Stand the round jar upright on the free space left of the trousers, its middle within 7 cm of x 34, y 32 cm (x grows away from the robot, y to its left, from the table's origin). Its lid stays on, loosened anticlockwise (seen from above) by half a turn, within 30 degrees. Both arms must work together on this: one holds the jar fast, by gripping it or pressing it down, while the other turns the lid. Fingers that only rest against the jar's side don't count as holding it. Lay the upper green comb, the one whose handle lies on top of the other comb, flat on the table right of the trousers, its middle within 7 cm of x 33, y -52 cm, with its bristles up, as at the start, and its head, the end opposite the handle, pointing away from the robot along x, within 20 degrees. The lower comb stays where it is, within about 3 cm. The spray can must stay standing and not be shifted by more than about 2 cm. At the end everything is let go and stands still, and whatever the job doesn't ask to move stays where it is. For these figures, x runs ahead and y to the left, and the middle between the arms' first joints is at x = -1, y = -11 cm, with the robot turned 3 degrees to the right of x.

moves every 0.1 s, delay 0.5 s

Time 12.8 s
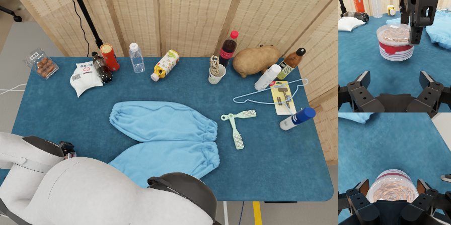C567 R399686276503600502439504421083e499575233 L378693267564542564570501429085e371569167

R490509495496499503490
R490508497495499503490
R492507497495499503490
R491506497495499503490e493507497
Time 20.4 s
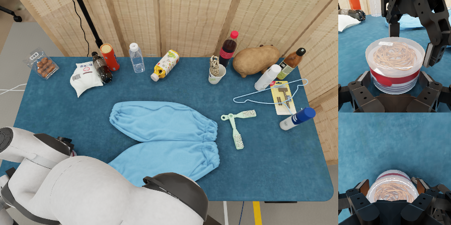C567 R399693280501600500485500401083e496580233 L390699280565542564570500429083e362579171

R493501505499466500490 L498500499
R492501504499466500490 L498500499
R492501504499466500490 L498500499
R492502503499466500490 L498500499
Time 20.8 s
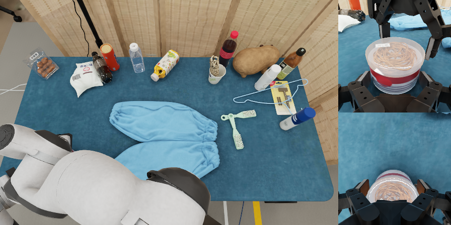C567 R399693283501600501519501402083e497581236 L390699280565542564570500429083e362579171

R491502502499466500490 L498500499
R491502502499466500490 L498500499
R491502501499466500490 L498500499
R491502500499466500490 L498500499
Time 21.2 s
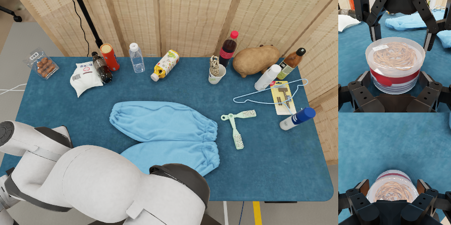C567 R398693285501600501551501414083e498583238 L390699280565542564570500429083e362579171

R491502500499466500490 L498500499
R491502499499466500490
R491502499499466499490e496515504
R491502499499466499490e496515503
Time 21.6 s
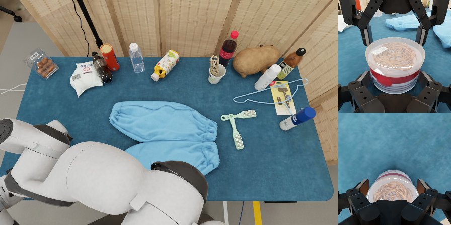C567 R396693287500600502577501436083e498586240 L390699280565542564570500429083e362579171

R491502498499466499490
R491502498499466499490
R491502498500466499490
R491502497500466499490
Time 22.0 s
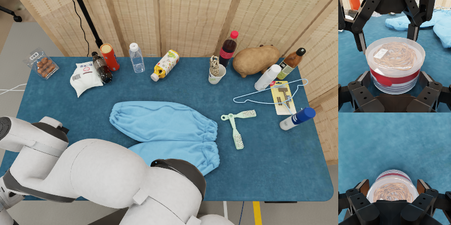C567 R394693288500600501594501465083e498589241 L390699280565541564570500429083e362579171

R491502497500466499490
R491502496500466499490
R492502496500466499490
R492502496500467499490
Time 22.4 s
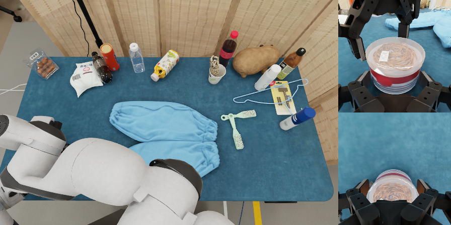C567 R392693288499600500600501498083e497592242 L390699280565541564570500429083e362579171

R492502495500467499490
R493502495500470499490
R494502495500473499490
R495502496500479499490
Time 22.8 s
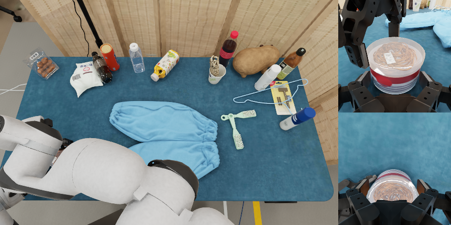C567 R390692288499600500595501532083e495595242 L390699280565541564570500429083e362579171

R496502497500483499490
R497502498500489499490
R498502499500494500490
R498502499500497500490
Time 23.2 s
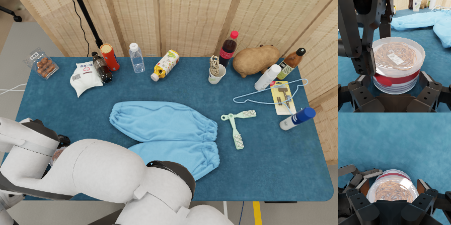C567 R387692287499600500579500561083e495598242 L390699280565541564570500429083e362579171

R498502499
R498502499
R498502499
R498502499
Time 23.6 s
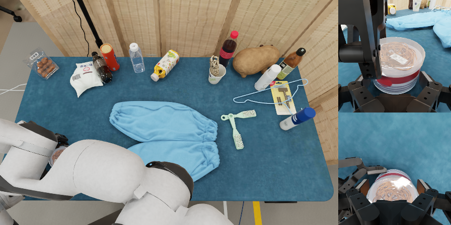C567 R387692286500600500569500573083e494599241 L390699280565541564570500429083e362579171

R498502499
R498502499
R498502499
R498502499
R498502499
R498502499
R499501500 L499500500
R499500501 L500499500
R499500501500499500514
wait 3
R498499501
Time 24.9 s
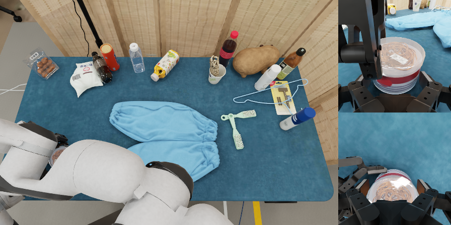C567 R387692286500600500568500573083e494599241 L390699280565541564570500429083e362579171

R498499501
R498499502
R499499502
R499499502
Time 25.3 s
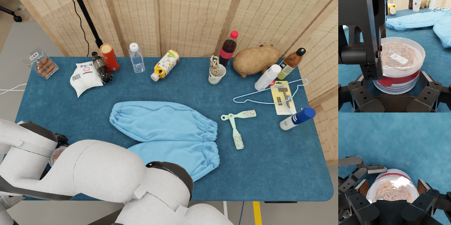C567 R387693286500600500568500573085e494599242 L390699280565541564570500429083e362579171

R499499502
R499499502
R497498504
R494498506
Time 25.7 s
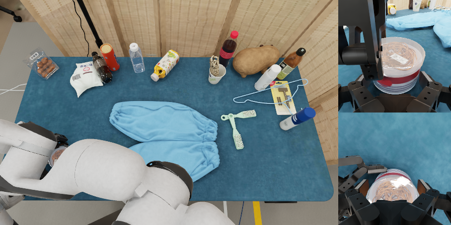C567 R387693286500600500567500574085e494600242 L390699280565541564571500429083e362579171

R494498506
R494498506
R495498506 L502500499
R495498505 L503500499
R496497505 L503499498499501500514
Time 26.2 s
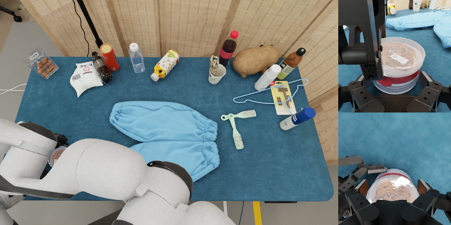C567 R386693286500600499567500574085e494600242 L389699280564541564571500429083e362579171

R496496505 L503499498
R496495505 L503499498
R497495504 L503499497
R498496503 L500499493
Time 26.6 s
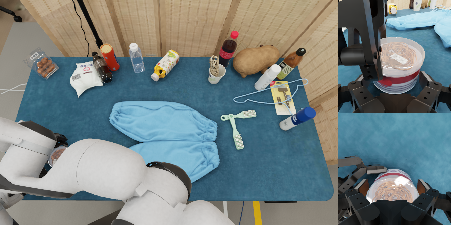C567 R386693286500600498568501574085e493602242 L389699280564542564571500429083e362579171

R499498502 L497499490
L491497484
L486494478
R500489501 L481487474
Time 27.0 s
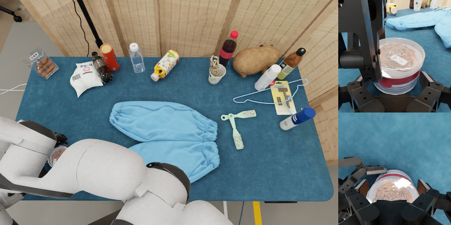C567 R385693287500600499567501574085e493603242 L389699281564542564571500429085e362579171

R500479501 L478482472
R504461503 L478472473
R509445502 L480464475
R532448502499502500500 L485464480
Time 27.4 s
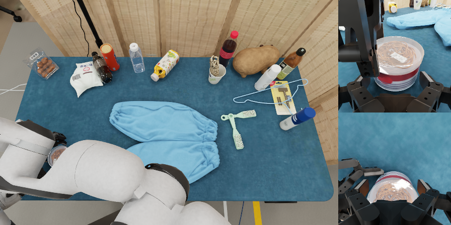C567 R385693287500600500567500574085e492603241 L387699279564543564571500429085e363577171

R534461499498502500500 L492474486
R558474497497505499500 L496480489e518482498
R576488495496508499500 L501488494e510491498
R590496493496510500500 L504492497
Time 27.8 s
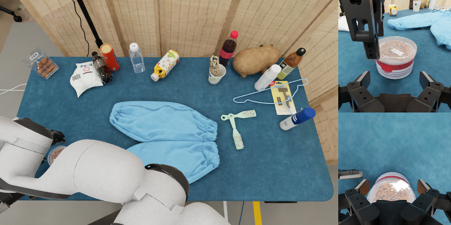C567 R384688289500600501567499574085e493601241 L380693272564542565571500430085e368572168

R601499491496511501500 L506496497
R606499488497512501500 L506498497
R608498486497512500500e569426481 L505498498
R607497484498512500500e563431471 L502499499
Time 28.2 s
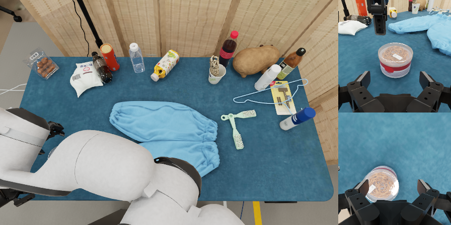C567 R392676293500600503568497573085e500589243 L376686268564544564571500429085e375564167

R605495484499512500500
R603495485500511500500
R603494486499511500500
R602495486499511500500
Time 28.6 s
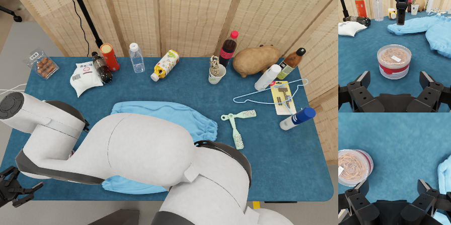C567 R416676297500600501573499568085e517573247 L377684268564543563570499429085e376563166

R601495487499511501500
R600495488500510501500
R600495488500510501500
R600494488501511500500
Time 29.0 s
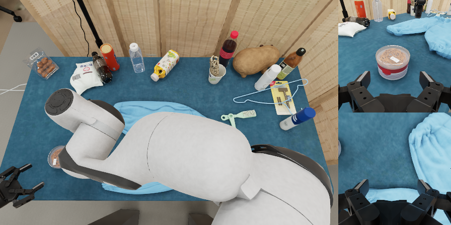C567 R443675298500600501580499560085e533558241 L377684267565543563570499429085e376563166

R599494488501511499500
R598494488502511499500
R598495489502511499500
R598496490502512499500
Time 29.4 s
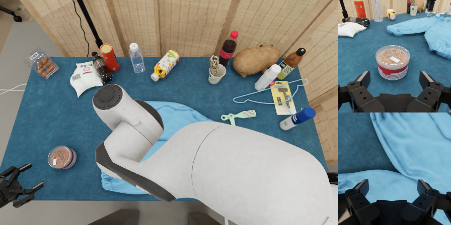C567 R470673300500600499585501553085e543548231 L377684267565543563570499429085e376563166

R599499491502512499500
R599502491502513499500
R597507491502513499500
R595511490502513500500
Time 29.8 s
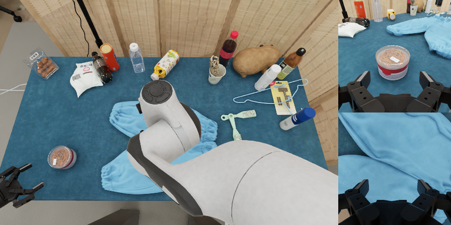C567 R497671300499600498589502546085e548541218 L377684267565543563570500429085e376563166

R592516490501513500462
R589519490501512501462
R586524490501512501463
R583530491501511501479
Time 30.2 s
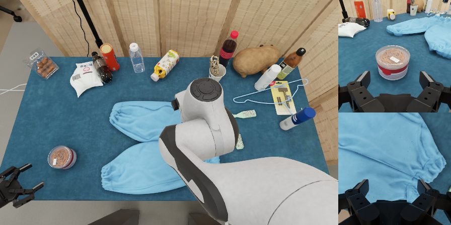C567 R525669302500600499593500538085e549538209 L377684267565543563570500429085e376563166

R571534492500509501494
R560537493499508501500
R542534494499506501500
R529528496500505501500
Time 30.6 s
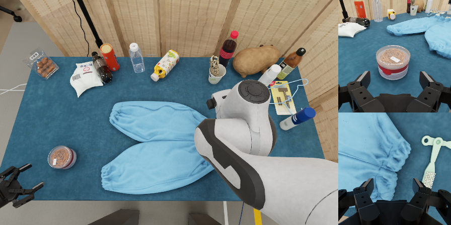C567 R552671302500600500596500528060e553538209 L377684267565543563570500429085e376563166

R516519498500503501500
R508512497
R505508496
R504507495
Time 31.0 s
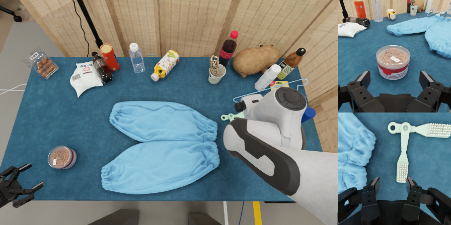C567 R574678301500600500598500520047e559539212 L377684267565543563570500429085e376563166

R504507494
R504507494
R504507494
R503507494
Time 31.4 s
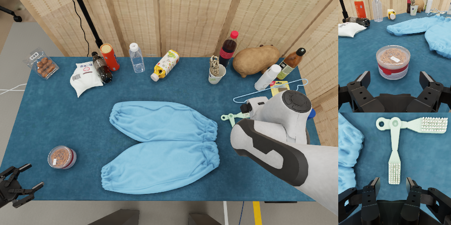C567 R578682301499600500598501518047e564541216 L377684267565543563570500429085e376563166

R501505495
R499502497
R498500499
R498498500
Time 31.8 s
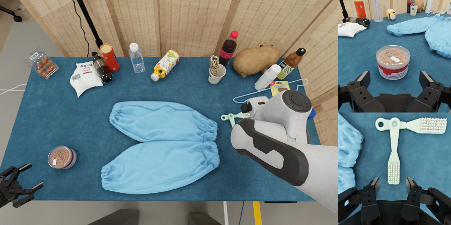C567 R579682301500600500598500518047e564541216 L377684267565543563570500429085e376563166

R498498501
R499498500
R500498500
R501498500
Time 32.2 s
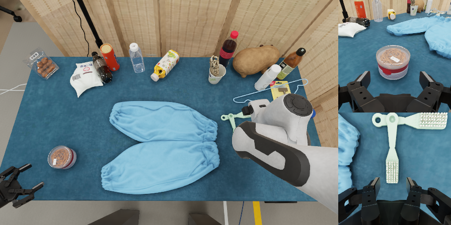C567 R580684300499600500599501517047e565541217 L377684267565543563570500429085e376563166

R502498500
R501498500
R501498500
hold
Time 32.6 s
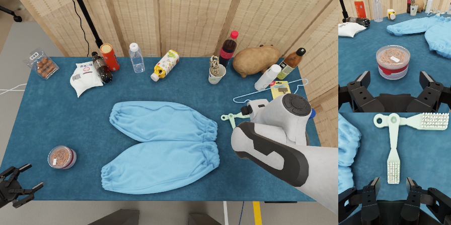C567 R579684300499600500599501517047e565541217 L377684267565543563570500429085e376563166

hold
R500505500
R499511500
R499521500
R497531499
R497536499
R498537499
R498536500
